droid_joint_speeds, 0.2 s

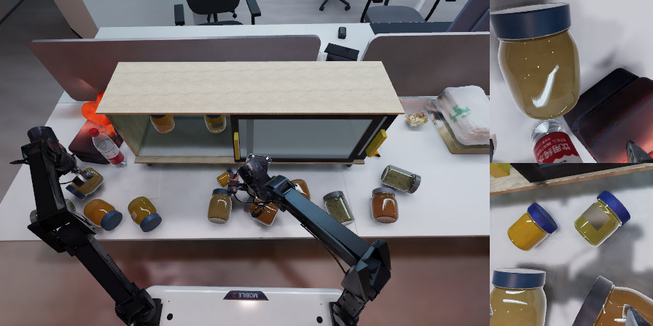R joints 43 103 90 -44 12 44, 366 -14 164, 50 22 -84, -1 -96 -26, 88. L joints 35 127 129 -65 -4 -107, 433 616 152, 29 30 -91, 55 73 41, 88. Camera 6 -15 891, 52 2 -85, 2 -100 -1

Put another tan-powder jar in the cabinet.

[-0.16, -0.27, -0.38, 0.31, 0.04, -0.21, 0.00, 0.18, 0.23, 0.35, -0.24, 0.21, -0.25, 0.00]
